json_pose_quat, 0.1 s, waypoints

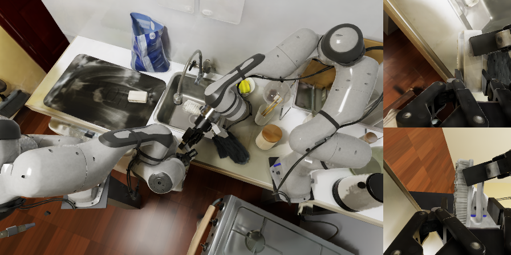R 80 23 121, -64 63 -45, -22 41 88, 63. L 44 5 122, 49 -24 -84, 41 -78 47, 31. Camera -245 -2 1070, 41 -1 -91, -2 -100 0
{"right": {"position": [0.080, 0.023, 0.121], "rotation": [0.234, 0.275, -0.806, -0.469], "gripper": 0.063}, "left": {"position": [0.044, 0.005, 0.122], "rotation": [0.192, 0.920, 0.269, 0.211], "gripper": 0.031}}

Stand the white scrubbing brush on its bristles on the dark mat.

{"right": {"position": [0.108, -0.014, 0.153], "rotation": [0.235, 0.272, -0.808, -0.467]}, "left": {"position": [0.051, 0.024, 0.128], "rotation": [0.195, 0.919, 0.270, 0.210], "gripper": 0.000}}
